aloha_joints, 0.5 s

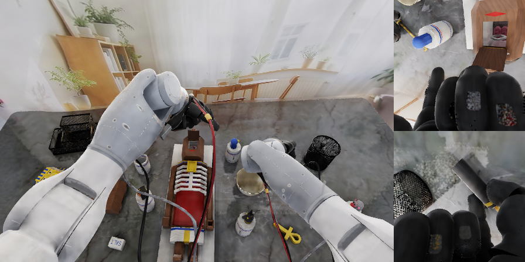R joints -52 -69 40 -57 -79 43 51, 546 -308 7, -4 -4 -100, -62 78 -1, 12, tips -6 -141 211, 2 -151 193, -6 -114 116, 1 -118 100, 4 -112 83. L joints 38 -91 -58 -50 44 17 -54, 570 -58 174, -43 -74 -51, 72 5 -69, 59, tips -36 130 201, -24 202 194, -14 134 98, -5 130 90, 3 129 80. Camera 98 -12 714, 66 -1 -75, -1 -100 0
[0.659, -1.586, -1.016, -0.879, 0.762, 0.296, -0.934, 0.64, -0.036, 0.130, 0.201, -0.024, 0.202, 0.194, -0.014, 0.134, 0.098, -0.005, 0.130, 0.090, 0.003, 0.129, 0.080, -0.913, -1.209, 0.701, -0.991, -1.387, 0.742, 0.887, 0.13, -0.006, -0.141, 0.211, 0.002, -0.151, 0.193, -0.006, -0.114, 0.116, 0.001, -0.118, 0.100, 0.004, -0.112, 0.083]

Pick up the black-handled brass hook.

[0.659, -1.586, -1.016, -0.879, 0.762, 0.296, -0.934, 0.65, -0.036, 0.130, 0.201, -0.024, 0.201, 0.194, -0.013, 0.134, 0.098, -0.005, 0.130, 0.090, 0.003, 0.129, 0.080, -0.885, -1.117, 0.676, -1.181, -1.437, 0.740, 1.075, 0.00, -0.006, -0.141, 0.211, 0.002, -0.151, 0.193, -0.006, -0.114, 0.116, 0.001, -0.118, 0.100, 0.004, -0.112, 0.083]
